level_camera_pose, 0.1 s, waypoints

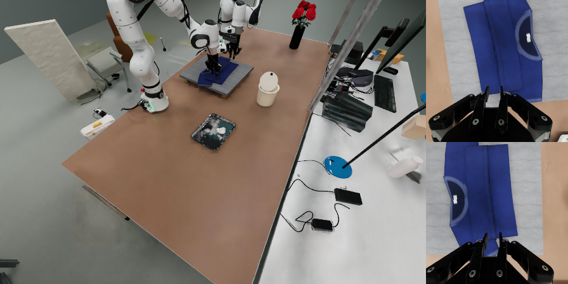R -1 723 1168, 7 99 12, 83 1 -56, 32. L 145 712 1388, -9 99 -9, -76 -1 65, 31. Camera 862, -1 81 59, 100 2 0
R500681542507599512583501444032 L536678597491599491424499565031

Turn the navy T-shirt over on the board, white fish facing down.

R483672541504600508592499461031 L532672613494600494433500574031
